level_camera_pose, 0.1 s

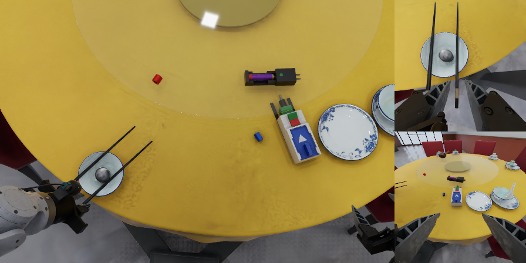R 360 736 89, -24 59 77, 96 1 28, 82. L -274 874 109, 26 93 26, 71 -1 -70, 29. Camera 940, 0 95 31, 100 0 0
R590684272476559577596501528082 L431719277526593526571499430029

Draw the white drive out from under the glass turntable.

L431715278526593526571500430030
